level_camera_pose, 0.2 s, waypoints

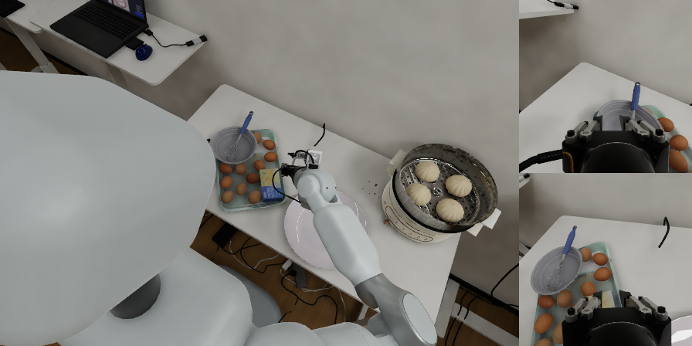R 97 912 553, -18 73 66, 96 27 -4, 29. L -203 928 676, 36 53 77, 93 -30 -23, 28. Camera 1071, 0 87 50, 100 0 0
R524728388482573566596527496029 L449732419536553577593470477028

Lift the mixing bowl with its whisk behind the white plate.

R510729401480568571593536492028 L450736424535560572592464484028
